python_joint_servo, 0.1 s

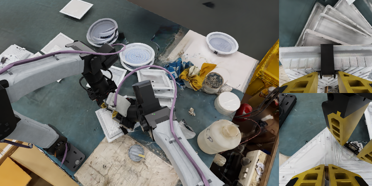R joints 56 125 97 -26 -38 -39, 216 193 104, -25 73 -64, 95 31 -1, 4. L joints -3 87 61 -67 19 -65, 240 242 95, -6 -32 -94, 89 -44 9, 24. Camera 95 1 689, 37 26 -89, 57 -82 0
right.servo_j([0.981, 2.181, 1.694, -0.449, -0.658, -0.677])
right.gripper.move(0.004)
left.servo_j([-0.053, 1.527, 1.073, -1.163, 0.333, -1.141])
left.gripper.move(0.024)

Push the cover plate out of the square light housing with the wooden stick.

right.servo_j([0.976, 2.194, 1.705, -0.470, -0.643, -0.690])
right.gripper.move(0.000)
left.servo_j([-0.055, 1.528, 1.074, -1.160, 0.318, -1.146])
left.gripper.move(0.000)
